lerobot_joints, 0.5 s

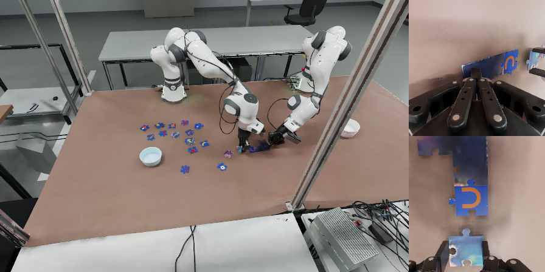R joints 14 50 22 -87 -21 132 -52, 593 -151 25, -2 1 -100, 100 9 -2, 44. L joints -20 56 -22 -87 -29 157 -6, 588 8 16, 1 -56 -83, 1 -83 56, 0. Camera 1492 -486 987, -73 9 -68, 12 99 0
{"right_j1.pos": 13.5, "right_j2.pos": 49.9, "right_j3.pos": 22.4, "right_j4.pos": -86.7, "right_j5.pos": -21.0, "right_j6.pos": 131.5, "right_j7.pos": -51.7, "right_grip.pos": 50, "left_j1.pos": -20.3, "left_j2.pos": 55.8, "left_j3.pos": -21.7, "left_j4.pos": -87.0, "left_j5.pos": -28.6, "left_j6.pos": 156.7, "left_j7.pos": -6.1, "left_grip.pos": 0}

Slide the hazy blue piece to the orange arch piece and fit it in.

{"right_j1.pos": 16.4, "right_j2.pos": 52.1, "right_j3.pos": 21.7, "right_j4.pos": -82.3, "right_j5.pos": -21.6, "right_j6.pos": 130.2, "right_j7.pos": -50.2, "right_grip.pos": 5, "left_j1.pos": -20.4, "left_j2.pos": 56.6, "left_j3.pos": -21.8, "left_j4.pos": -86.3, "left_j5.pos": -28.7, "left_j6.pos": 156.8, "left_j7.pos": -6.0, "left_grip.pos": 0}
